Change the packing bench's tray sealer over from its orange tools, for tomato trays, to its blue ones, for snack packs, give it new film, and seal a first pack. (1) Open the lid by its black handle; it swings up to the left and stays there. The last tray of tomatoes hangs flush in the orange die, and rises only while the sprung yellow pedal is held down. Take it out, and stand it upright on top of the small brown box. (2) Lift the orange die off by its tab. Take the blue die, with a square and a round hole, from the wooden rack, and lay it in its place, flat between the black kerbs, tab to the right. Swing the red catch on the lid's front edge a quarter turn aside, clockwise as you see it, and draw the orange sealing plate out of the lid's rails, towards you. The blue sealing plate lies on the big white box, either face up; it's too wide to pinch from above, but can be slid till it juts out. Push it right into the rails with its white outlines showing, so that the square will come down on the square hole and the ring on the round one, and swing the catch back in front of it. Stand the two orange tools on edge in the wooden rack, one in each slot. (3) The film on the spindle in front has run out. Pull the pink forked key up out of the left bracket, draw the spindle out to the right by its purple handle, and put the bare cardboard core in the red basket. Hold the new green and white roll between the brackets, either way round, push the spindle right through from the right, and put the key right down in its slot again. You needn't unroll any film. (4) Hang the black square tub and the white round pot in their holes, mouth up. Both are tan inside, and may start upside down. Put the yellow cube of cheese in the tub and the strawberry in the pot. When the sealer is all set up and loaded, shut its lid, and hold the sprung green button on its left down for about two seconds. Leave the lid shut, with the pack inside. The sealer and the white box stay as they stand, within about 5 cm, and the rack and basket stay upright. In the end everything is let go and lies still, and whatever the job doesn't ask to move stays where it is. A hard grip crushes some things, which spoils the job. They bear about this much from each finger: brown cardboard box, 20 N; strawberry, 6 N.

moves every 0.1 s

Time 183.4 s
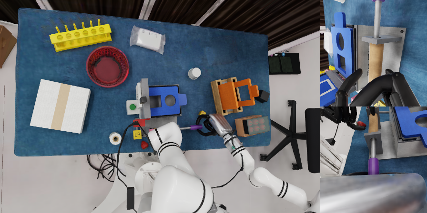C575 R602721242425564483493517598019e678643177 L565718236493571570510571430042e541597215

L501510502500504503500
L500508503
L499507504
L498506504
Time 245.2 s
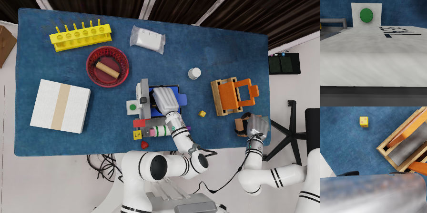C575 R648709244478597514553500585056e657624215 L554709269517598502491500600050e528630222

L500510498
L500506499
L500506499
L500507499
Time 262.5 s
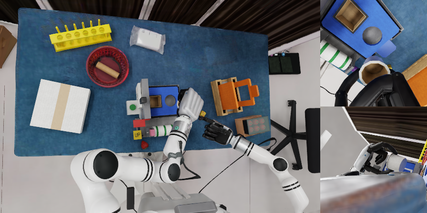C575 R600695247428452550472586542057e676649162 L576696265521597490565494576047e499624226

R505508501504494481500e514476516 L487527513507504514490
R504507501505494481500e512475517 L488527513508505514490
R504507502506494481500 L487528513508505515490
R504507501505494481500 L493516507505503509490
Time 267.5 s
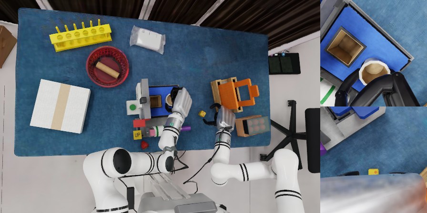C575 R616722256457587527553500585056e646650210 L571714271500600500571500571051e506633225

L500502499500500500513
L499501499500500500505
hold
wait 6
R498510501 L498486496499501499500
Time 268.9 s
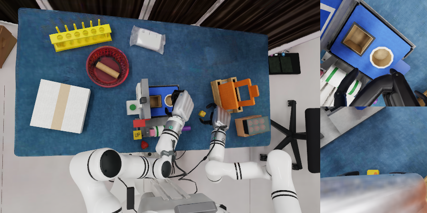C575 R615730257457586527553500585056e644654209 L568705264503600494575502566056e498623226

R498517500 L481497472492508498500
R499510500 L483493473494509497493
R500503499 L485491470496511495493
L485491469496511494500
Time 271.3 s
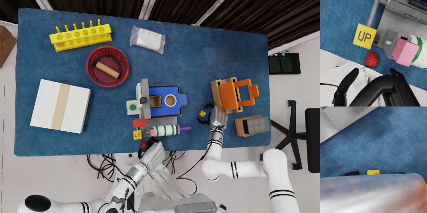C575 R615733257457587526553500585056e641653210 L546721222501600499591499541056e461645194

L498505499
R500500500500500500460 L500503499
R500500500500500500460
R500500500500500500472
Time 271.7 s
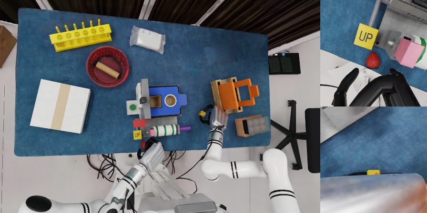C575 R615733257457587526553500585023e641653210 L546722222501600499591499541056e461646193

R500500500500500500482
R500500500500500500482
R500500500500500500482
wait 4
R493478500500497500490
R486456500500494499490
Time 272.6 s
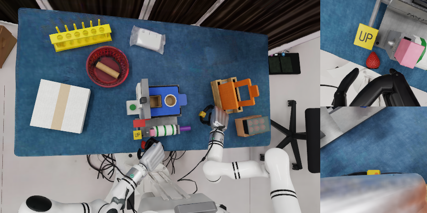C575 R614731256457587525552501585023e641652211 L546722222501600500591500541056e461646193

R473453503501487499490
R463462502501482500490
R457468503501480500490
R454470506501480500490
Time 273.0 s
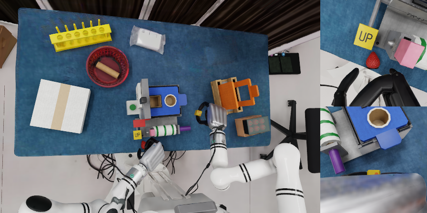C575 R598713257454588514528499596023e640641218 L546722222501600500591500541056e461646193

R458476507500482500490
R464481508500485500490
R467483508500487500490
R466486508500486500490
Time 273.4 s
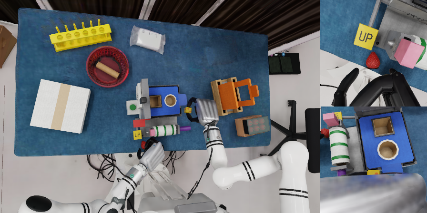C575 R584706260452588504507500600023e637633222 L546722222501600500591499541056e461646193

R464489509500486500490
R468492509500487500490
R467497510500487501490
R467503511499486501490
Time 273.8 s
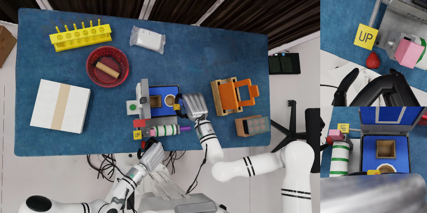C575 R570704263452588494488500599023e635627224 L546722222501600500591499541056e461646193

R468504511499487501490
R482502508500493501490
R486504506501494501490
R485507506500494501490
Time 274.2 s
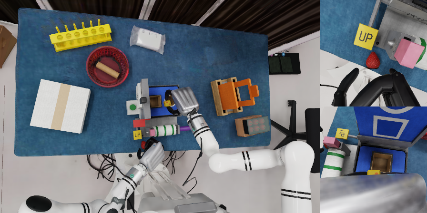C575 R562705267452587488476500597023e633626224 L546722222501600500591499541056e461646193

R484508505499494500490e492499501
R487506504500495500490
R489505503500496501490
R492505502500496501490
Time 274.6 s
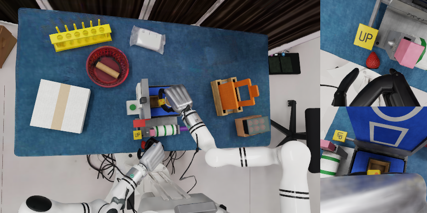C575 R557708268452587485470500595023e631627224 L546722222501600500591499541056e461646193

R493504502500497500490
R494504502500497500490
R493504502
R493504502500497500490
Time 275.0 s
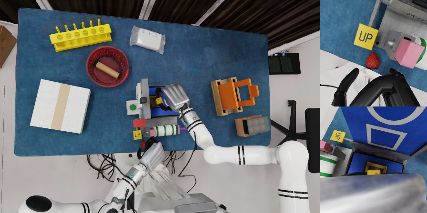C575 R555709269453587483467500594023e630627224 L546722222501600500591499541056e461646193

R495503501
R498501500
hold
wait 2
R499505500
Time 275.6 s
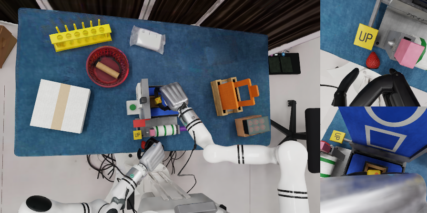C575 R554709269453587482465500594023e630628224 L546722222501600500591499541055e461646193

R499509500
R501510499
R501506499
R501505500
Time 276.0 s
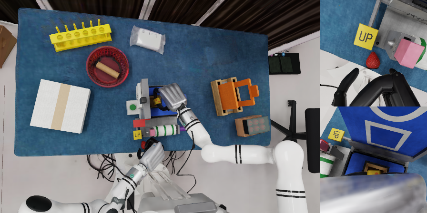C575 R554712269453587482465500594023e629630224 L546722222501600500591499541055e461646193

R500507501
R500509500
R500508499
R501504500500501500520
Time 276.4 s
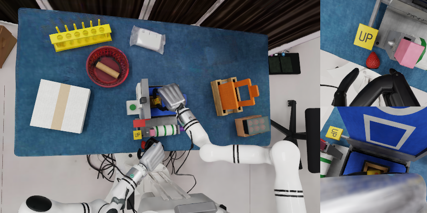C575 R554715269453587482465500594023e629632224 L546722222501600500591499541055e461646193

R501502500500501500520
R501501501500501500516
R500501500500500500505
hold
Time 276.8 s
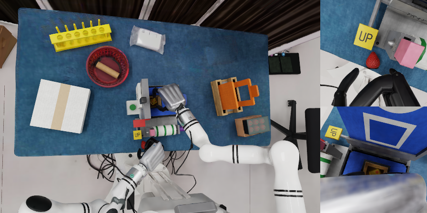C575 R554715269453587483465500594032e629632223 L546722222501600500591499541055e461646193

hold
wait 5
R500489500 L500508500501500501500
R500480500 L500515499
R499476502 L500517498
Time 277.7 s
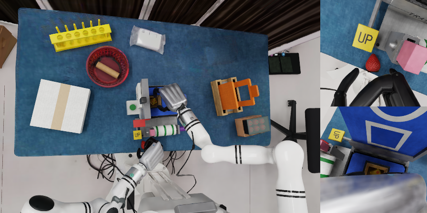C575 R554711269453587482465500594032e630629224 L546726222500600500591500542055e462648192

R500480502 L500513499
R500486501 L500509499
R499492501 L500508499
R499497500 L501508499
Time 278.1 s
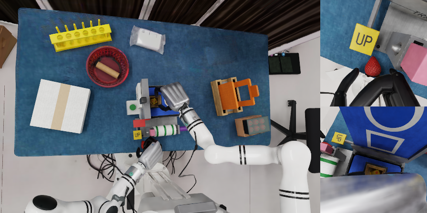C575 R554707269453587483465500594032e630626225 L546730222500600501591500542055e463650192

L500508499
L500508498
L500508498
L500507498
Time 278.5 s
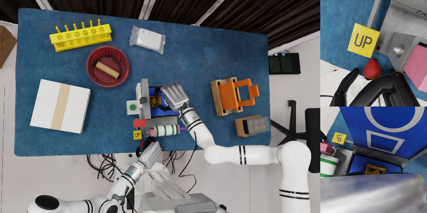C575 R554707269453587483465500594032e630626225 L546732222500600502591499542055e464652191

L500508498
L499508497
L498507497
L497507496497500502471
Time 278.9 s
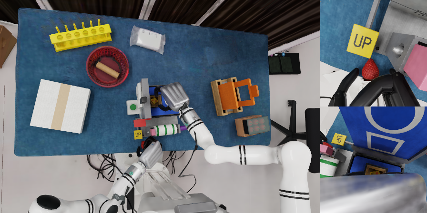C575 R554706269453587483465500594032e630625225 L547732223501600503591498541055e465653191

L497507496497500502471
L497507496497500501490
L497506495
L497506496
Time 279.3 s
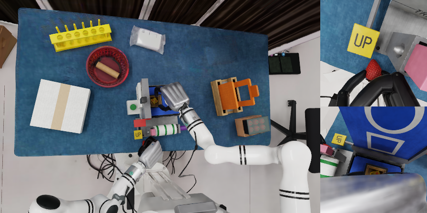C575 R554706269453587483465500594032e631626225 L547732223501600502591498542024e464652191

L497506496
L497506496
L497506496
L497506496
L497506496
L497506496
L497506496
L497506496
L497506496
L497506496
L497506496
L497506496
L497506496
L497506496
L497506496
R514501499501505500500 L501491495499501500500
R528503499503509500500 L505477494500502498500
R534505498504510500500 L509467498501502496500
R533506496504510500500 L514470499503503493500
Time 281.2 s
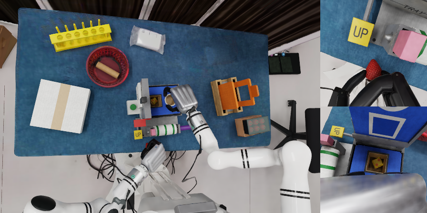C575 R564707269452587492476495597032e634629223 L550723221505600502592494539024e463649192

R533505496504510500500 L521473498504503490500
R533506496503510500500 L524475496505504490500
R533506496504510500500 L525475502504503490500
R533506496504511500500 L525475508504503490500
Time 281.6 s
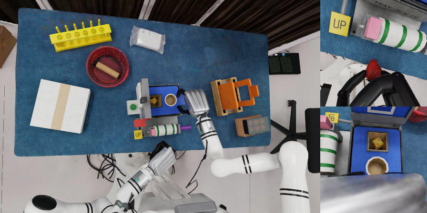C575 R576708269451587503488490599032e639634221 L558715220517598506592481535024e463650192

R532506495504510500500 L524475511504503490500
R531506496504510501500 L518480519502501493500
R533507496504510500500 L513483528501500495500
R533507495503510500500 L511485532500499495500
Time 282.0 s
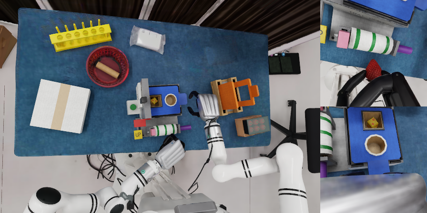C575 R589710268452586516503483599032e642640218 L566706228529595508589470533024e466649197

R532508495503510500500 L507490533500498498500
R531510495504510500500 L505492535499498500500
R531510495504510500500 L504493536498498501500e509484522
R519507496502506500500 L503496537498497504500
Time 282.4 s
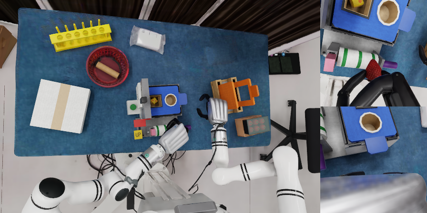C575 R602713266455585528518478596033e645646214 L568702244530595507588469537024e470643205

R506503499 L503500536498496506500
L504501536498496506500
L503505535497496508500
L503508531497496510500
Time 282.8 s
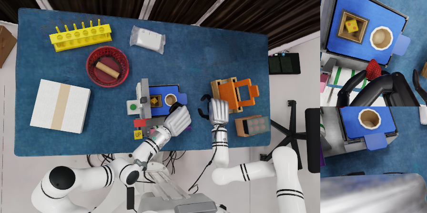C575 R603713266456585529519478596033e645646213 L569704258519598505588480543024e476638213

L503508525497496510500
L502505516498497506500
L502504513499498505500
L500505513499498506500
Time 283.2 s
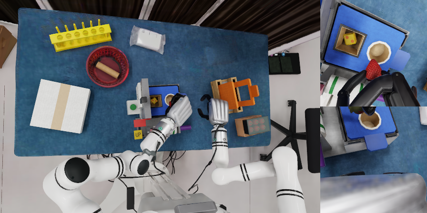C575 R603713266456585529519478596033e645646213 L570707265510599503587490548024e484633219

L502504512499498505500
L501503510499499504500
L501503508499499503500
L501502506499499503500
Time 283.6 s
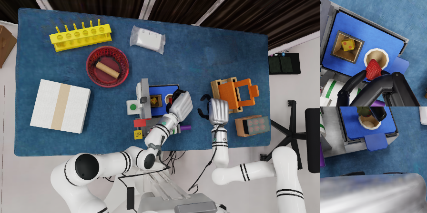C575 R603713266456585529519478596033e645646213 L570708269504600502587496550024e489630222

L501502506500499503500e512492506
L501502506500499503500
L499502508500499503500
L499501506
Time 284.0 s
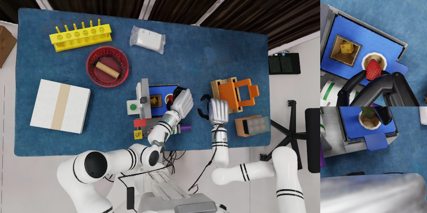C575 R603713266456585529519478596033e645646213 L571709271501600501586499551024e492628224

L499501502
hold
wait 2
L501505500
L502510500
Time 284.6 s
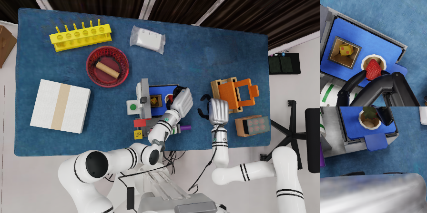C575 R603713266456585529519478596033e645646213 L571710272500600502586499551024e493629224

L502512499
L501507499
L500505500
L501506500
